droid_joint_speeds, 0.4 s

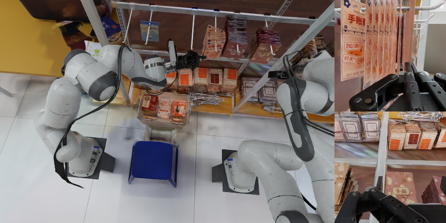R joints -3 -64 -7 -159 -3 126 -10, 348 -498 854, 49 2 -87, -3 100 0, 88. L joints -43 38 3 -104 -143 107 -28, 518 -179 727, 20 -95 24, -98 -19 4, 3. Camera -159 -25 1583, 37 2 -93, 9 -100 1

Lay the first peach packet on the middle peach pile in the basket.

[0.00, 0.00, 0.00, 0.00, 0.00, 0.00, 0.00, 0.00, -0.01, -0.06, -0.02, -0.09, -0.01, 0.00, -0.03, 1.00]
